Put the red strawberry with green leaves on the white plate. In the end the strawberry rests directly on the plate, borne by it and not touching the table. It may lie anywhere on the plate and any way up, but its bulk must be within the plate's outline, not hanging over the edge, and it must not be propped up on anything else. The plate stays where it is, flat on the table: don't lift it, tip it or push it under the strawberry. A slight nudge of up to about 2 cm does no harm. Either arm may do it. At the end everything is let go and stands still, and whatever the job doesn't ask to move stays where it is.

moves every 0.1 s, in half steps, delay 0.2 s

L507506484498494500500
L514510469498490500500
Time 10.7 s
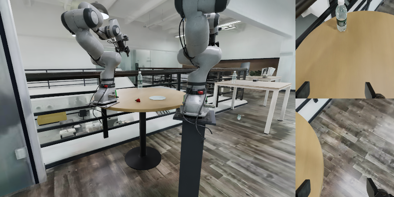C513 R623482546518589542592499461089e554432412 L441479627520587545592499461089e398432480

L534522430494476500500
L544530403490462499500
L553536386488454501500
L555534386488450501500
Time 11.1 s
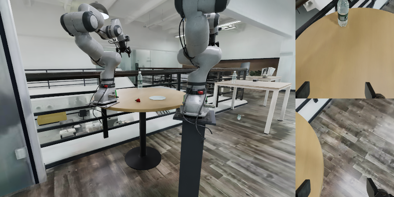C513 R623482546518589542592499461089e554432412 L445482618515588544596497473089e399439475

L559538386484446501500
L559536386484444501500
L557538388484442501500
L555542388484442501500
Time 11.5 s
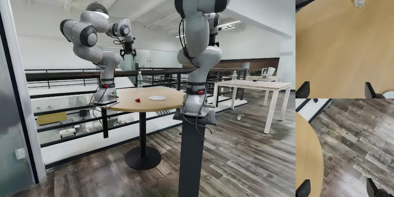C513 R623482546518589542592499461089e554432412 L456490594499593537599496511089e401454466

L555550390484442499500
L555554392484442499500
L552562397484444501500e516504497
L550568401484444501500e514500499
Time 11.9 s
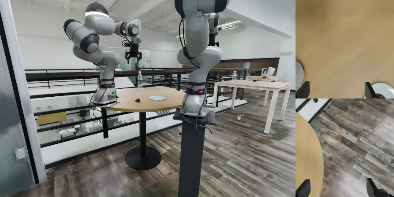C513 R623482546518589542592499461089e554432412 L468499571487596523585499553089e405458463

L546580407486448499500
L543588411486450499500
L535602422488456499500
L530608432490460499500
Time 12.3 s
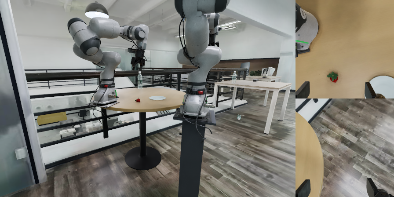C513 R623482546518589542592499461089e554432412 L477514550481598505557507582089e408460462

L519620449496478500500e478512499
L511626459e470510500
L504618472
L499604484
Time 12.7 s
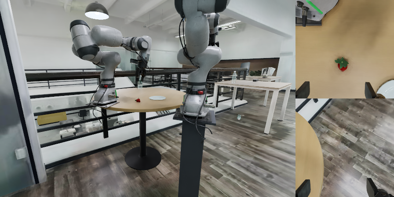C513 R623482546518589542592499461089e554432412 L483537537481598495538512592089e408464461

L500570496
L500546498
L500518498
L500508500
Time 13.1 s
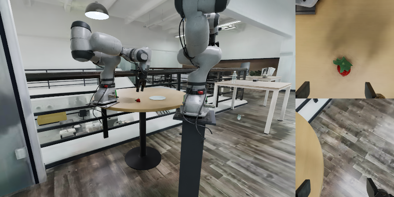C513 R623482546518589542592499461089e554432412 L482555534481598495538512592089e406466461

hold
hold
L496512504
L493526508
L489548509
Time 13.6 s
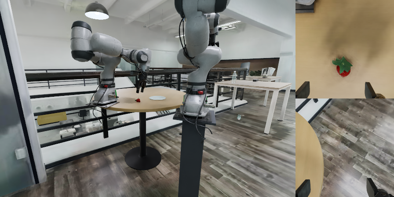C513 R623482546518589542592499461089e554432412 L482557534481598495538512592089e406466461

L488562505
L490560501
L492552498
L494532498
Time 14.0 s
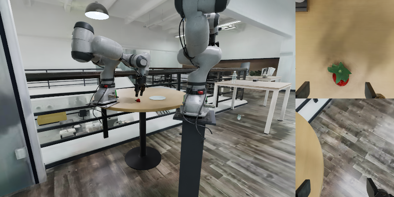C513 R623482546518589542592499461089e554432412 L480566535481598495538512592089e408467460

L496522500
L500508500
L500504500
hold
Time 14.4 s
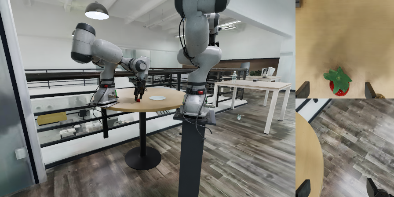C513 R623482546518589542592499461089e554432412 L479572535481598495538512592089e408468460

hold
hold
L500502500500500500460
L500502500500500500460
L500502500500500500460
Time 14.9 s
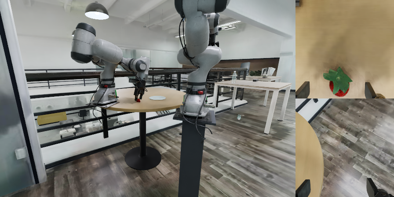C513 R623482546518589542592499461089e554432412 L479573535481598495538512592088e409468460

L500500500500500500460
L500500500500500500460
L500500500500500500460
L500500500500500500460
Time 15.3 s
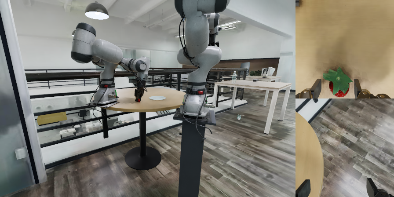C513 R623482546518589542592499461089e554432412 L479573535481598495538512592052e409468460

L500500500500500500462
L502486500500500500469
L504472502500500500469
L515436509500500500469
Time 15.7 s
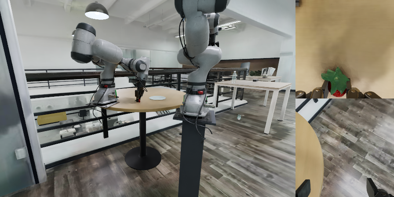C513 R623482546518589542592499461089e554432412 L479573535481598495538512592031e409468460

L521414515
L544406531
L561416544
L580438561
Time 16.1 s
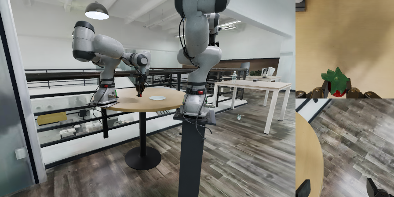C513 R623482546518589542592499461089e554432412 L483560537482598496538511592031e412466461

L586454567
L590482565
L590496565
L586522565e615490551
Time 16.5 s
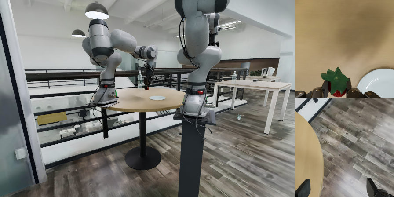C513 R623482546518589542592499461089e554432412 L500548550482598495538511592031e435462464

L584536563e610498555
L565552544
L546560529
L519550511
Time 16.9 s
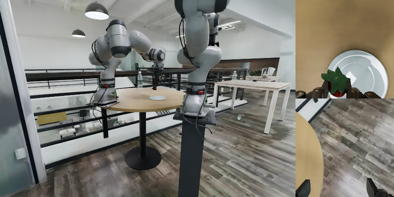C513 R623482546518589542592499461089e554432412 L517553563482598495538512592031e457461473

L506534504
L500512500
hold
hold
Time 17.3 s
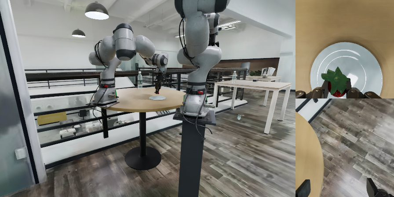C513 R623482546518589542592499461089e554432412 L521562566481598495538512592031e464464477

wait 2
L498510498
L498520498
L500532500
L500538504
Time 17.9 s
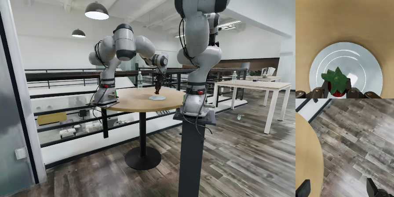C513 R623482546518589542592499461089e554432412 L521563566481598495538512592031e464465477

L500536502
L502530502
L502518500
L502512502
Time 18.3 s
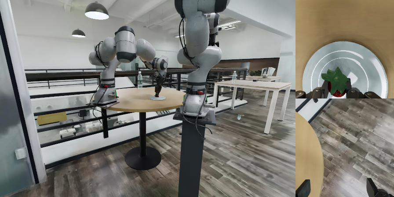C513 R623482546518589542592499461089e554432412 L521570566481598495538512592031e466468477

L500506502
hold
hold
hold
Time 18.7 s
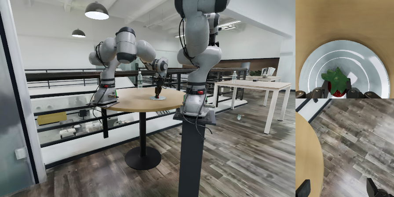C513 R623482546518589542592499461089e554432412 L521572566481598495538512592031e466469477

L500500500500500500540
L500498500500500500540
L502484500500500500540
L502470502500500500540
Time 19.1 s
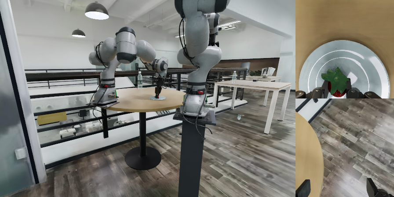C513 R623482546518589542592499461089e554432412 L521572566481598495538512592035e466469477

L504432500500500500540
L506406498498500500532
L506386498498500500523
L504388500498500502514
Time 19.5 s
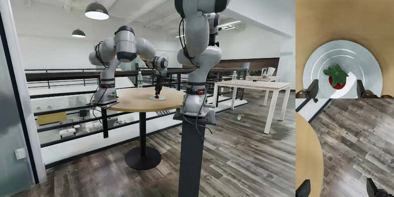C513 R623482546518589542592499461089e554432412 L523563567482598496538511592070e465466477

L504420500500500502505
L502448496
L498482498
L496492498
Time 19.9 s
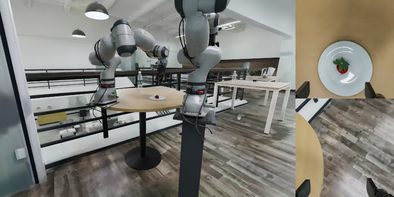C513 R623482546518589542592499461089e554432412 L524544567482598495539511591089e463459478

hold
hold
hold
hold
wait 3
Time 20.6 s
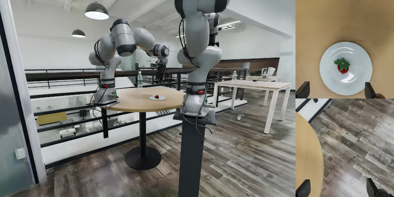C513 R623482546518589542592499461089e554432412 L524542567482598495539512591089e462458478

hold
hold
hold
hold
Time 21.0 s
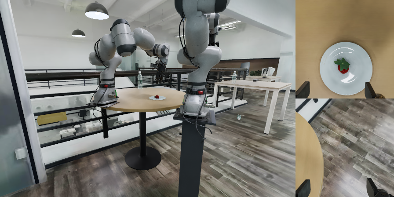C513 R623482546518589542592499461089e554432412 L524542567482598495539512592089e462458478

hold
hold
hold
hold
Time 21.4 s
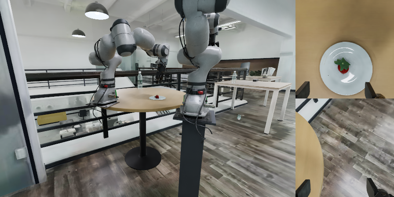C513 R623482546518589542592499461089e554432412 L524542567482598495539512592089e462458478

hold
hold
hold
hold
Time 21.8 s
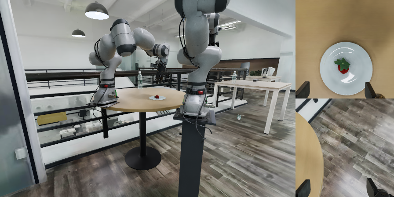C513 R623482546518589542592499461089e554432412 L524542567482598495539512592089e462458478

done
